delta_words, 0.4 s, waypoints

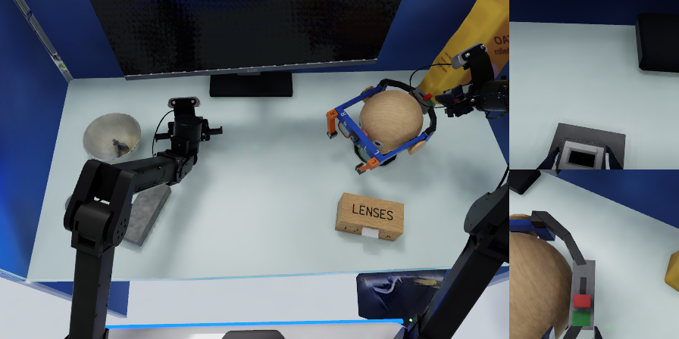R 422 658 529, -42 71 57, 85 8 52, 26. L -173 840 586, -7 49 87, 100 -1 9, 30. Camera 864, 0 89 46, 100 0 0

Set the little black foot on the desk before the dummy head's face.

R right 0 tipaway 0 open 1 L right 44 up 21 near 33 tipnear 1 cw 8 close 30
